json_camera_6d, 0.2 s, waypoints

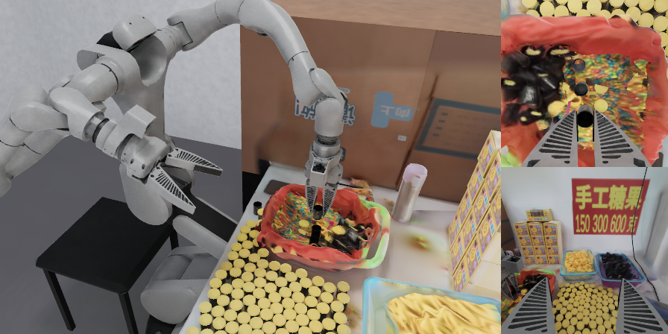R -95 45 853, 87 49 -4, -34 54 -77, 119. L 201 126 1223, -1 83 56, -94 -20 28, 27. Camera 896, 0 -83 -56
{"right": {"position": [-0.095, 0.045, 0.853], "rotation": [0.357, -0.687, -0.633, -0.336, 0.537, -0.774], "gripper": 0.119}, "left": {"position": [0.201, 0.126, 1.223], "rotation": [-0.342, 0.526, -0.779, -0.940, -0.196, 0.280], "gripper": 0.027}}

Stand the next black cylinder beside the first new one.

{"right": {"position": [-0.095, 0.045, 0.853], "rotation": [0.357, -0.687, -0.633, -0.336, 0.537, -0.774], "gripper": 0.119}, "left": {"position": [0.190, 0.105, 1.219], "rotation": [-0.337, 0.529, -0.779, -0.942, -0.195, 0.275], "gripper": 0.023}}
